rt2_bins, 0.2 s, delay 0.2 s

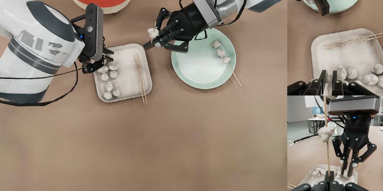R 274 -53 97, -47 86 -22, 88 48 0, 3. L 263 53 41, 0 -56 -83, -100 0 0, 15. Camera 1 -1 858, 19 -5 -98, 0 -100 5

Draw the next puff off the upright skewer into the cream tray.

0 128 128 128 128 128 127 255 128 128 130 128 129 128 168
